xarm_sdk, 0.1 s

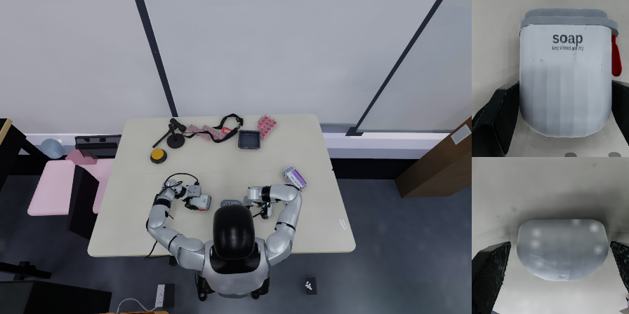R 234 -155 16, -7 -28 -96, 98 -19 -2, 81. L 286 156 23, -12 -58 -80, -99 16 3, 67. Camera -159 8 1133, 52 -3 -85, -6 -100 0
right.set_servo_cartesian([233.9, -155.4, 15.6, -179.0, 16.9, 79.4])
right.set_gripper_position(839)
left.set_servo_cartesian([285.7, 156.4, 22.8, 178.1, -36.4, -98.3])
left.set_gripper_position(700)

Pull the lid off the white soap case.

right.set_servo_cartesian([234.6, -153.8, 20.7, -179.0, 16.8, 79.3])
right.set_gripper_position(845)
left.set_servo_cartesian([284.8, 153.3, 22.9, 178.0, -36.9, -98.8])
left.set_gripper_position(274)
